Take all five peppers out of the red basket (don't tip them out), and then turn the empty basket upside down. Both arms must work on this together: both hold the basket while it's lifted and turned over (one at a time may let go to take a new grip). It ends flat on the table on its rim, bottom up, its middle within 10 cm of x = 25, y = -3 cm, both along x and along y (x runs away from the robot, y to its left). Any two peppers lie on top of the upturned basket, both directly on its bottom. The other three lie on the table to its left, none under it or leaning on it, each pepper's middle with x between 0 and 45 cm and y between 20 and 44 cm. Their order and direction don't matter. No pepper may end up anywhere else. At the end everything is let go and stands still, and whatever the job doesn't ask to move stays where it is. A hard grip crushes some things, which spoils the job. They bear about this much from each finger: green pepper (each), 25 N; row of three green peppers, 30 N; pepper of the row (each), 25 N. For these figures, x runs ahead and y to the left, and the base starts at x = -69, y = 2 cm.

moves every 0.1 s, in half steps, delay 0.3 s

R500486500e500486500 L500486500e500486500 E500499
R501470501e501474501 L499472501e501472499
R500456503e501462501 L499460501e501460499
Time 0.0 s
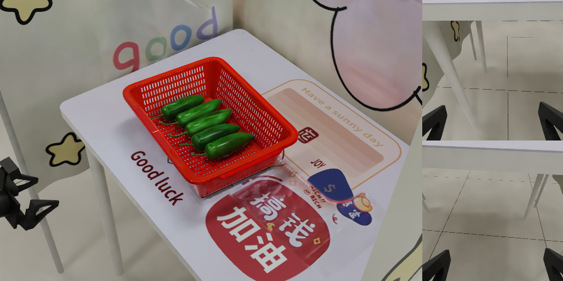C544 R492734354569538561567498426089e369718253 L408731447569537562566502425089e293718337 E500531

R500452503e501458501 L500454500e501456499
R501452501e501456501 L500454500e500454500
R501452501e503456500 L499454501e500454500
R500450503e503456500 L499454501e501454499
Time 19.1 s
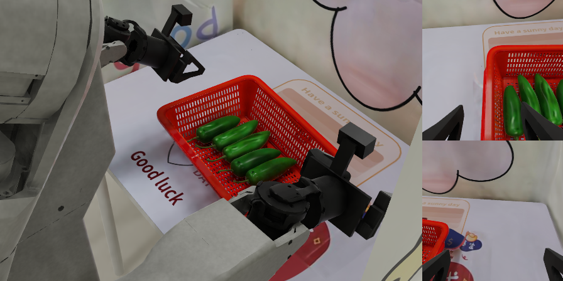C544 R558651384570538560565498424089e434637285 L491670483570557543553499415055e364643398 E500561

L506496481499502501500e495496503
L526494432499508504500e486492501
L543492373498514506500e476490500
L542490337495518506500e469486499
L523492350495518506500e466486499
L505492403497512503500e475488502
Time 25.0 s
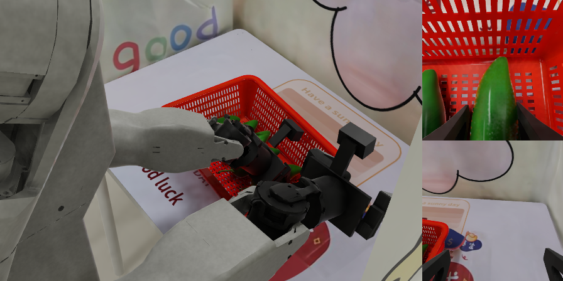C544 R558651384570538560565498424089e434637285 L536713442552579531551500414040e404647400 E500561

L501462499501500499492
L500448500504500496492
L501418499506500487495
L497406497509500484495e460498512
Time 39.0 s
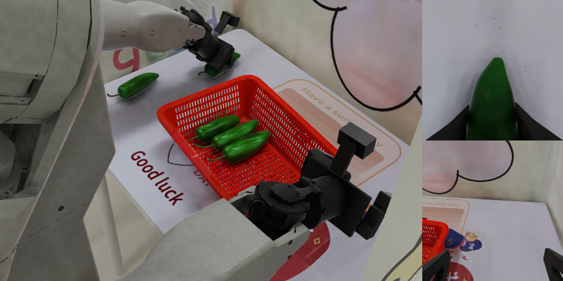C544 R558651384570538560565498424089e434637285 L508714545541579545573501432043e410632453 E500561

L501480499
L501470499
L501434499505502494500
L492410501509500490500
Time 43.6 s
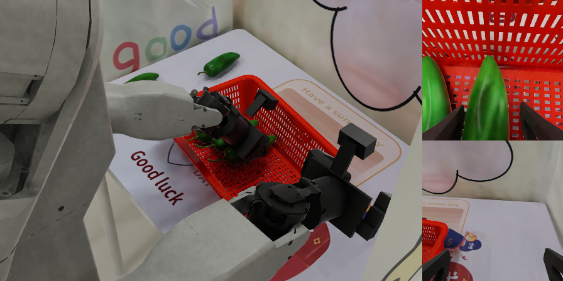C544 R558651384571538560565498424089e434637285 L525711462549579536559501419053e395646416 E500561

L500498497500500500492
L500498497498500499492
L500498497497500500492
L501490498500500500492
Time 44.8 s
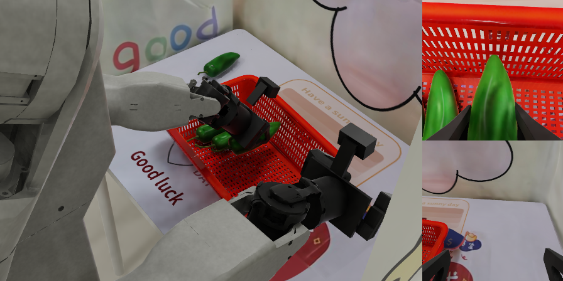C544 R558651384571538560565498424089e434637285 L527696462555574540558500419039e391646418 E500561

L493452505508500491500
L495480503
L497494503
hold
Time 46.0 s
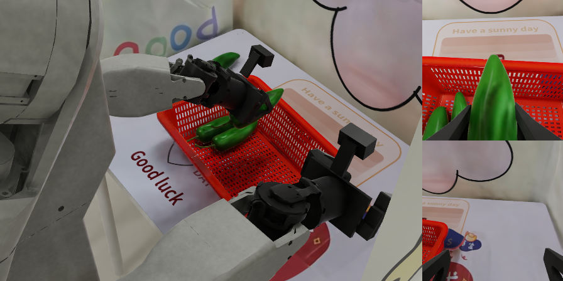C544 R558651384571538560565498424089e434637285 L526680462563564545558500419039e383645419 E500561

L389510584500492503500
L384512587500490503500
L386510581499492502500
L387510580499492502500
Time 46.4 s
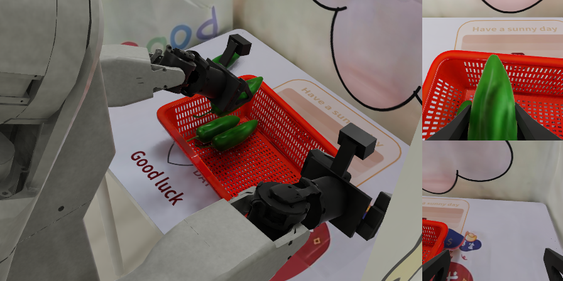C544 R558651384571538560565498424089e434637285 L511680476560563549563500422039e373642423 E500561

L386510581500492503500
L385510583500492503500
L390514579499492502500e434464509
L396520576497492503500e445468505
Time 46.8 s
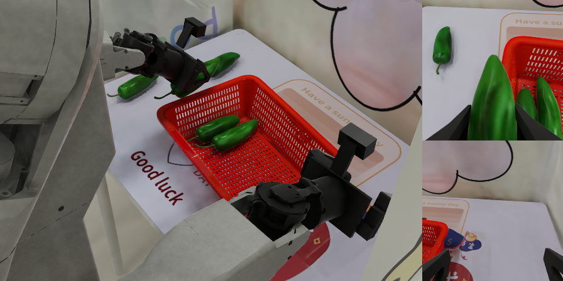C544 R558651384571538560565498424089e434637285 L489682494557563553568500427039e357636427 E500561

L421554553491494511500
L445586529484496515500
L471608512478498518500
L493612502478500518500
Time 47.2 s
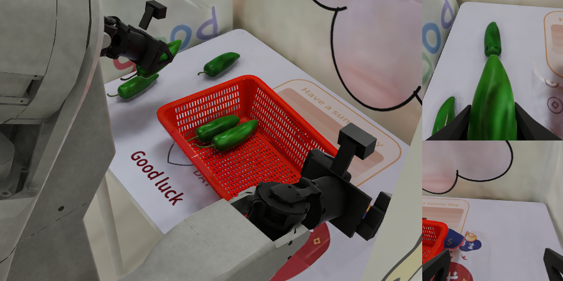C544 R558651384571538560565498424089e434637285 L469686510552565555572501431039e348631430 E500561

L507588498484500512500
L507562501489498506500
L506532502
L504516501
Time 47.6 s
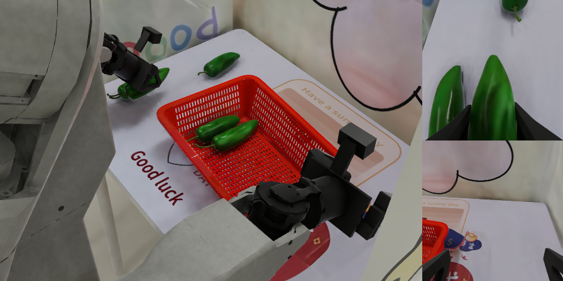C544 R558651384571538560565498424089e434637285 L464708511543578546572501431039e352632432 E500561

L504506498500502500516
L503502497500502500516
L504496498500500500510
L502492501
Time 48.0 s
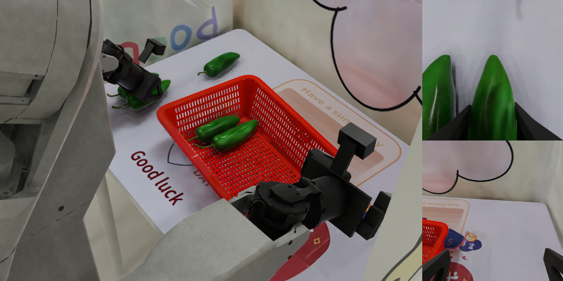C544 R558651384571538560565498424089e434637285 L465713511542579545573501431048e355634433 E500561

L503482500
L501472498
L500438497502500494500
L497414495508500491500
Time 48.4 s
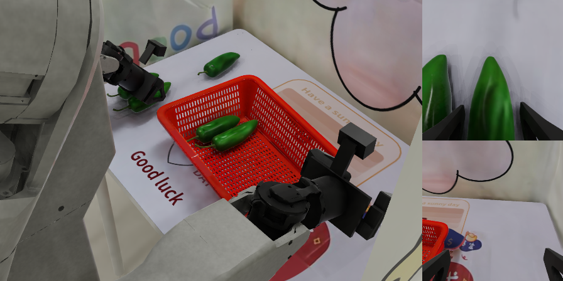C544 R558651384571538560565498424089e434637285 L466711511542579545573501431053e354633432 E500561

L496398483516504485500
L500394473520506480500
L519418445515512483500e458486469
L538444424511516488500e477494472
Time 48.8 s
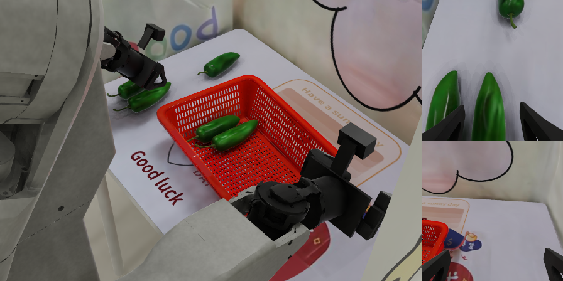C544 R558651384571538560565498424089e434637285 L467696511547573550573500431053e350632431 E500561

L565472402504522493500
L581490387500526497500
L586494387499528499500
L589486397500526497500
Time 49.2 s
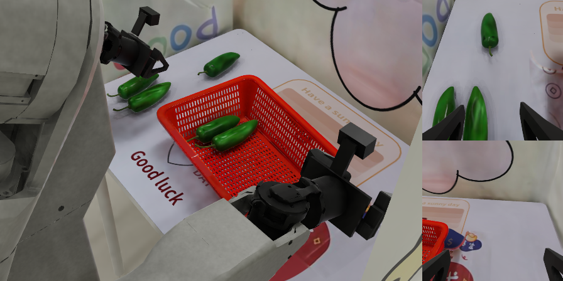C544 R558651384570538560565498424089e434637285 L473683498559563551565501424053e344630428 E500561

L583484406501524496500
L577488413500522497500
L554492439500516500500
L537490464500510500500
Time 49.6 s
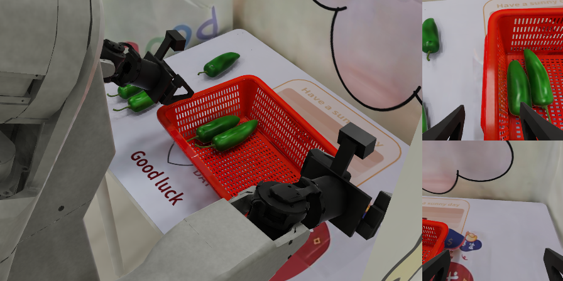C544 R558651384570538560565498424089e434637285 L490683476568562539549500413053e348632427 E500561

L518492486
L505494497
hold
hold
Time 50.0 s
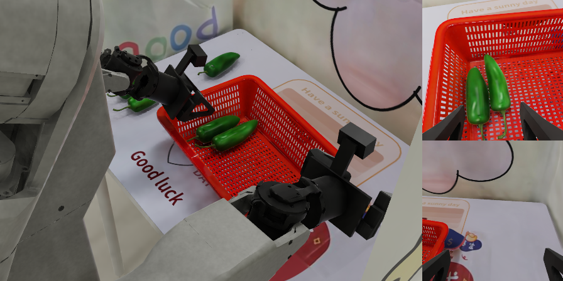C544 R558651384570538560565498424089e434637285 L498683466571562533542500409053e353635427 E500561

hold
hold
L511510502497496503500
L524522506495492509500
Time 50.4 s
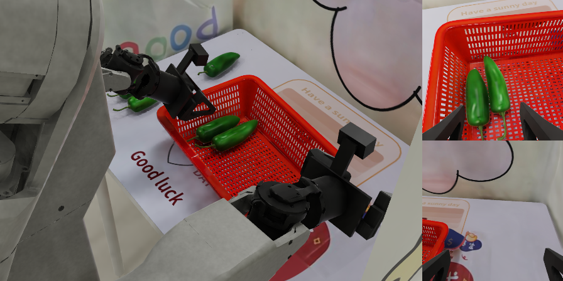C544 R558651384570538560565498424089e434637285 L498683466571562533542500409053e355636427 E500561

L555546511490480518500
L578562508484472521500
L587572507481472521500e647546454
L590578507481474521500e649534464
L571570510488482513500e614518486
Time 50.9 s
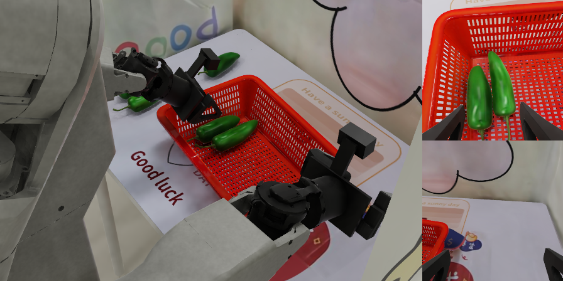C544 R558651384570538560565498424089e434637285 L505692469558572538553501415053e369641423 E500561

L552554508493492505500e574506501
L525532508
L504522511
L506522505
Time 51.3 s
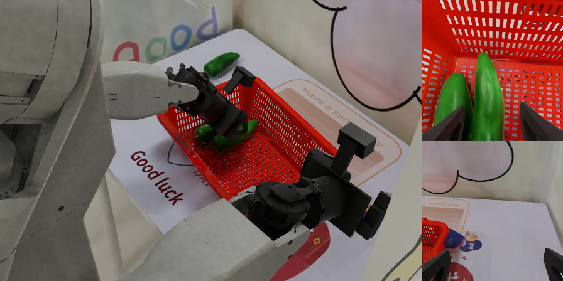C544 R558651384571538560565498424089e434637285 L517704470549579537561500420053e385645419 E500561

L510524501
L512524495
L514522491
L511512494500500500495e509496511
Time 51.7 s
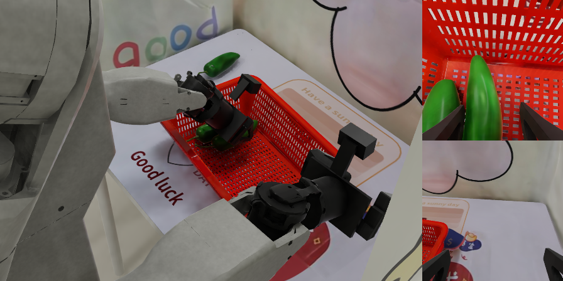C544 R558651384571538560565498424089e434637285 L518710472548579538561500421053e389645420 E500561

L507502498500500500495e504494514
L503496503500500500492
L499494510501498498492
L500494506501498498492
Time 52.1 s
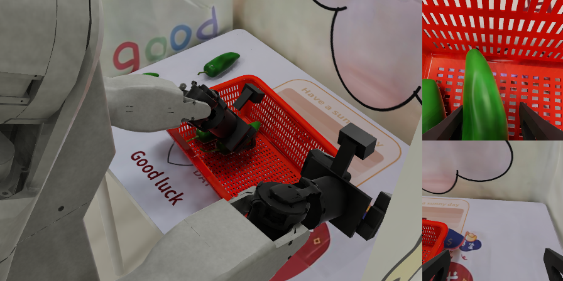C544 R558651384571538560565498424089e434637285 L519713469548580537560500420047e391645420 E500561

L500494503498498499492
L500490503498500499492
L502484501500500500492
L500466500501500498492
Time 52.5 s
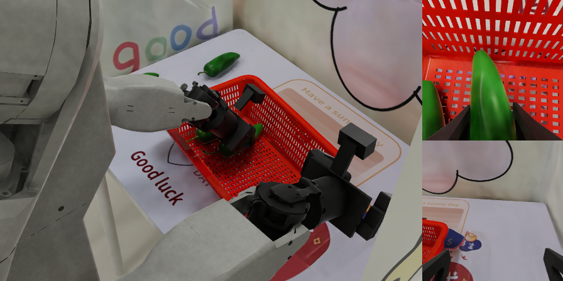C544 R558651384571538560565498424089e434637285 L519712470548579537561500421038e391645421 E500561

L498448499504500495492
L500420500508500488495e467492511
L496406499512500486495e460492513
L496398502515500483506
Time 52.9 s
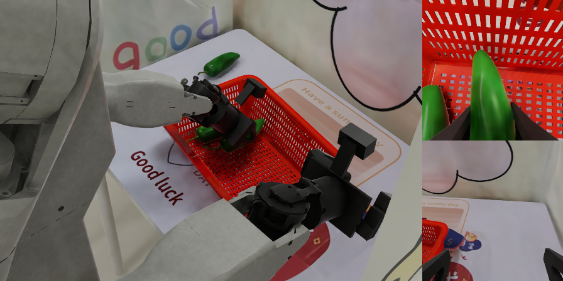C544 R558651384571538560565498424089e434637285 L521705470550578538561500421035e389645422 E500561

L498398499516500479500
L497426497512500486500
L496452499508500491500
L496480502
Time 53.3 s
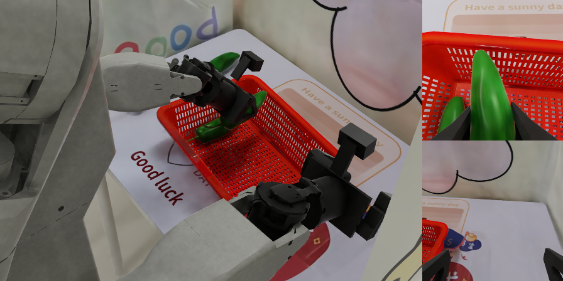C544 R558651384571538560565498424089e434637285 L521686471559567545561500421035e383644423 E500561

L495494503
L496500502
hold
hold
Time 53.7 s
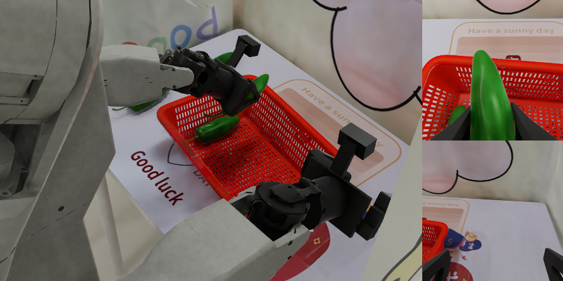C544 R558651384571538560565498424089e434637285 L520680470561563547561500421035e381644423 E500561

L498500520
L498500538500498500500
L497502582502494501500
L499500616500490500500
L501498642500490500500
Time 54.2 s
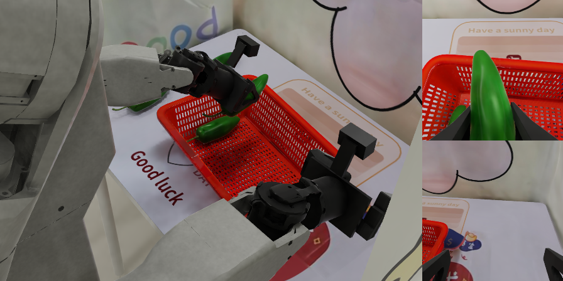C544 R558651384571538560565498424089e434637285 L520681472561564547561500421035e381643425 E500561

L501498647503490500500
L501500644503490500500
L501502642500490500500
L502504637499490502500
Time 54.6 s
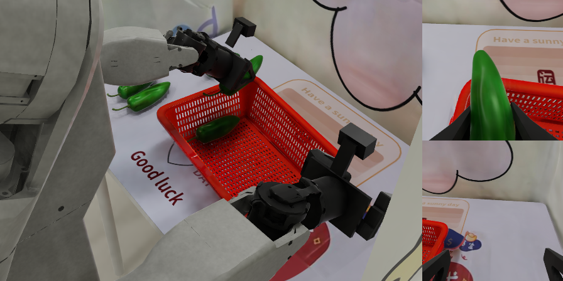C544 R558651384571538560565498424089e434637285 L519682498558564551566500425035e386641434 E500561

L503506636499490502500
L504536605493492505500
L502566574487494512500
L502594534481498518500
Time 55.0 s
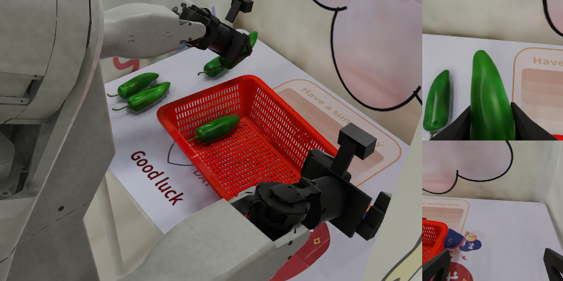C544 R558651384571538560565498424089e434637285 L519685524554565554571501429035e394637444 E500561

L507614501477500520500
L512594486482502514500
L511566491491500508500
L511530496
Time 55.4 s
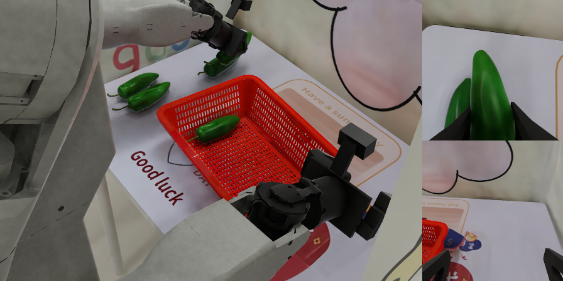C544 R558651384571538560565498424089e434637285 L517703536544575549573501432035e405634450 E500561

L507510504
L506500502500500500516
L504498501500500500516
L503494500500502500510
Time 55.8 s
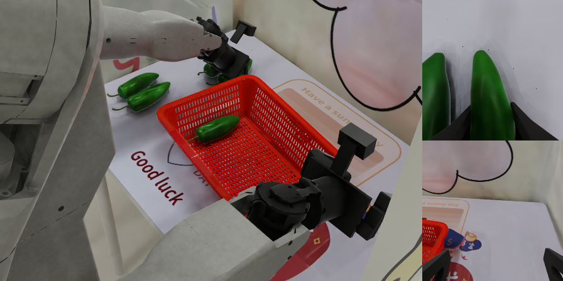C544 R558651384571538560565498424089e434637285 L518714534541579545573500432035e412633450 E500561

L501492498
L501482498
L501472498
L498440499504500495500e471508491
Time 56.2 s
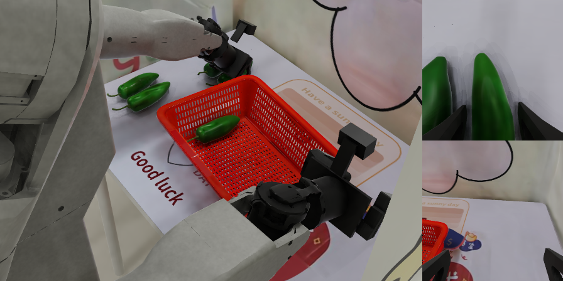C544 R558651384571538560565498424089e434637285 L519713534542579545573500431049e412633450 E500561

L494418498508500491500e454512486
L489400482516502485500
L481398470519504482500
L465422440516508485500
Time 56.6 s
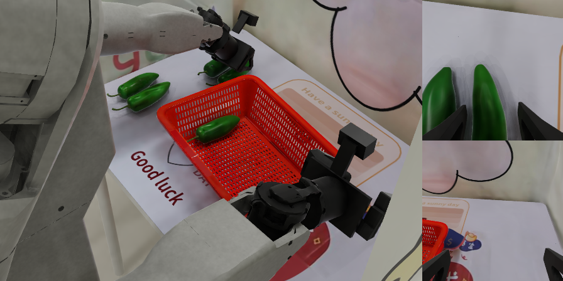C544 R558651384571538560565498424089e434637285 L520701535545576547573499431049e407634449 E500561

L452448421512512489500
L441480398507518495500
L457502428500514500500
L454506419499514502500
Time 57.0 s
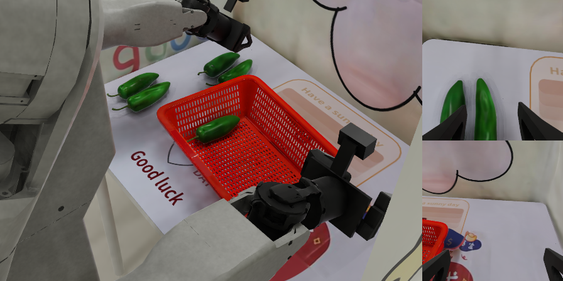C544 R558651384571538560565498424089e434637285 L516682525556563553569499428049e391637445 E500561

L450496403500518500500
L468492416501514498500
L453510414500514503500
L444508397500518503500
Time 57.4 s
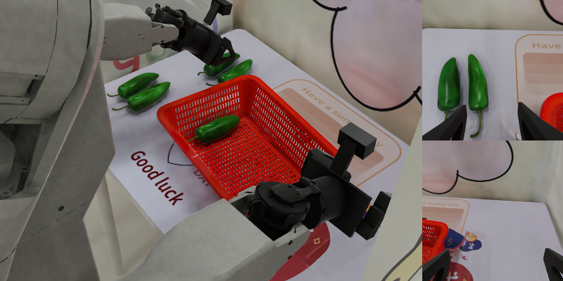C544 R558651384571538560565498424089e434637285 L507681508563562547561499421049e374637440 E500561

L439492369500524500500
L436506377499522502505
L441508389499520502505
L458504423499514502500e445478478
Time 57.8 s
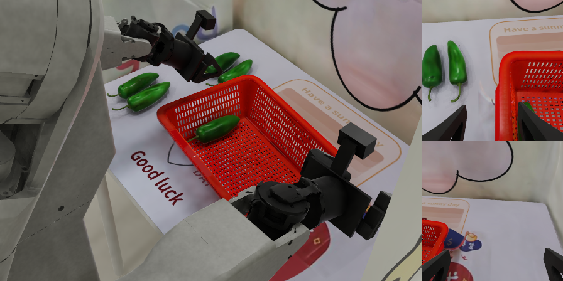C544 R558651384571538560565498424089e434637285 L496681486569562539549500413050e357633435 E500561

L473500449500510500500e465486482
L490496475
L496498489
L500496497
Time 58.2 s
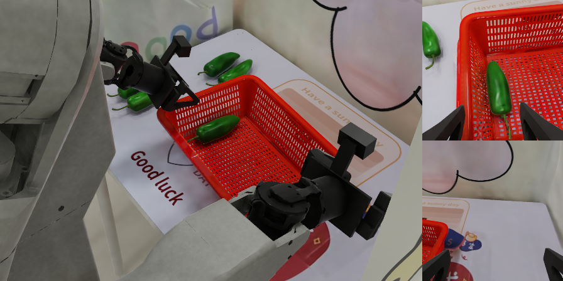C544 R558651384571538560565498424089e434637285 L488683471571562532541500409053e346629432 E500561

hold
L501496498
L503496500
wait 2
L513510503500496506500
L523520507499492513500
L555542514499484523500
L577560515498478530500
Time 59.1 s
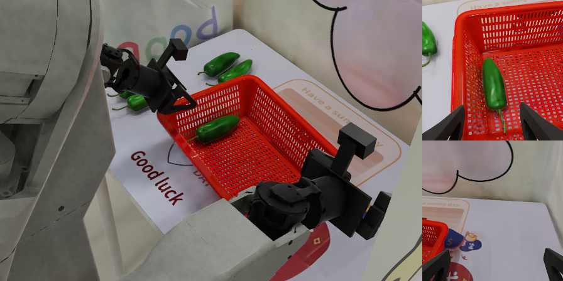C544 R558651384571538560565498424089e434637285 L488683471571563533541501409053e348631430 E500561

L585566516496476529500e647558470
L586566517497478527500e646546477
L566558513497488516500e606526492
L545546510498496506500
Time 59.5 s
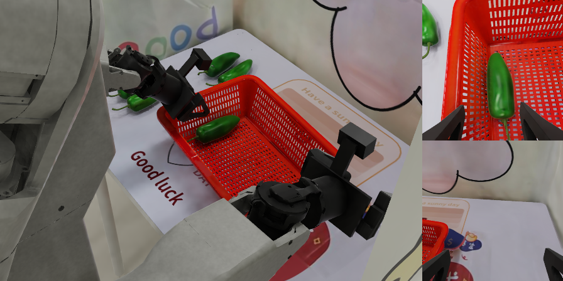C544 R558651384571538560565498424089e434637285 L499696476550576542554511416053e366639427 E500561

L516530509
L502526510
L507522501
L511524496e511494515
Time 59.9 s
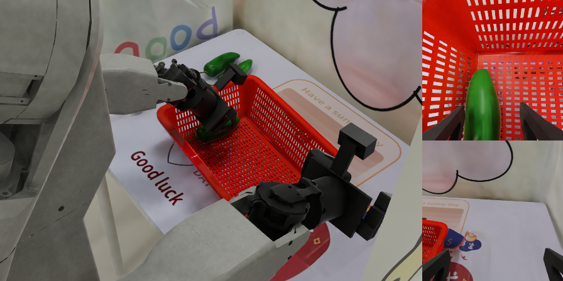C544 R558651384571538560565498424089e434637285 L508704477545579542556512418053e379643426 E500561

L514522496e512494516
L511522496
L503516497497500500495
L498512493497500500495
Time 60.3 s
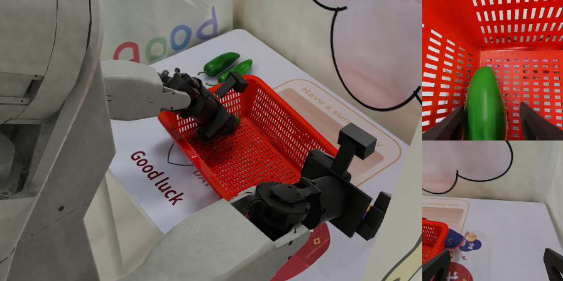C544 R558651384571538560565498424089e434637285 L509708477545578544556513418053e381643427 E500561

L497506495499500502492
L497502495499500502492
L497502495499500502492
L498502496499500502492e497494513
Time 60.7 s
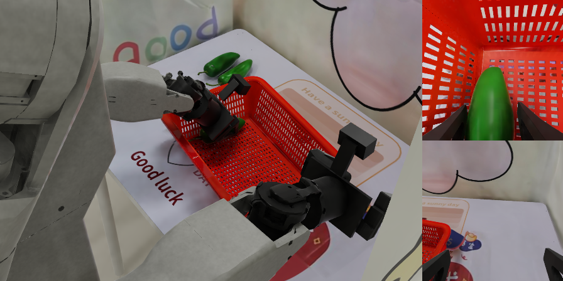C544 R558651384571538560565498424089e434637285 L510710478545578543556513418046e383643428 E500561

L498494496499500502492e495492514
L501488496497502500492
L499466504501500498495
L499448504504500495495
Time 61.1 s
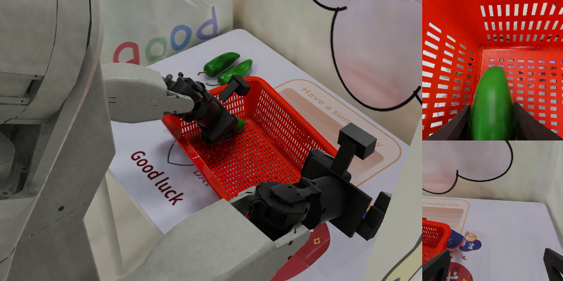C544 R558651384571538560565498424089e434637285 L510710477545578543556512418040e382642429 E500561

L500420503508500488506
L496404507512502484500
L495396509516502482500e455482521
L496396510517502480500
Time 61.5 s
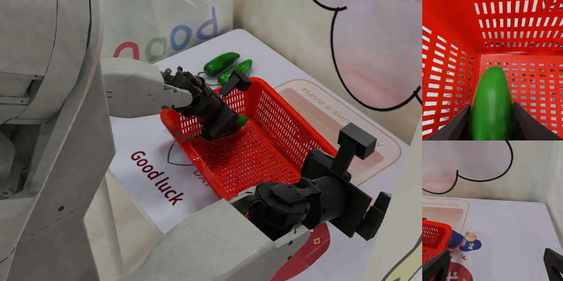C544 R558651384571538560565498424089e434637285 L511702476548576543556511418040e379641430 E500561

L496422510513500485500
L496446505508500491500
L496476502
L497490503
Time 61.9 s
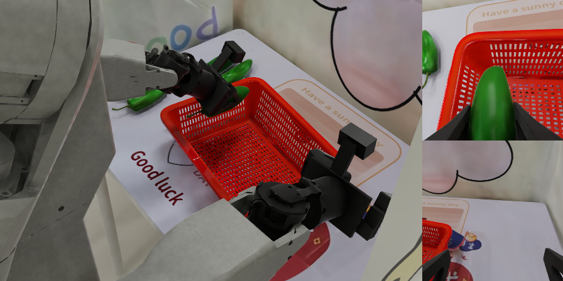C544 R558651384571538560565498424089e434637285 L511682476559565549555512418040e373639433 E500561

L499494507
L499494507
L500494506
L499496504
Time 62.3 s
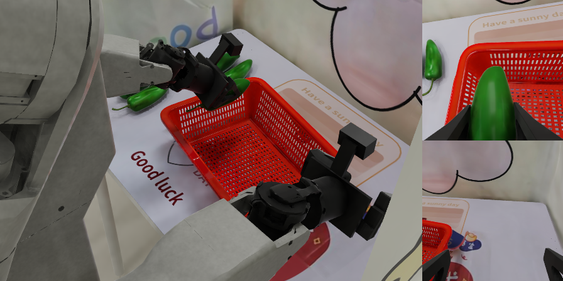C544 R558651384571538560565498424089e434637285 L510681476559564549556512418040e371639433 E500561

L499496504
L500496503
hold
hold
hold
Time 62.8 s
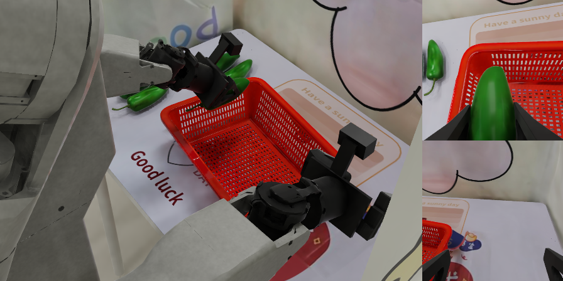C544 R558651384571538560565498424089e434637285 L510680476559564550556512418040e371639433 E500561

L486498509
L473500519500496500500
L439504542500490500500
L414512552500486500500
L396518561499484502500
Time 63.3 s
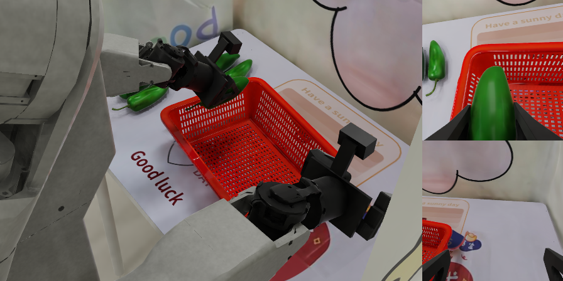C544 R558651384571538560565498424089e434637285 L508680479559563551557513419040e368638433 E500561

L388520564497482503500
L396526561496484505500
L406534553495486506500
L434566533489488512500e485496487
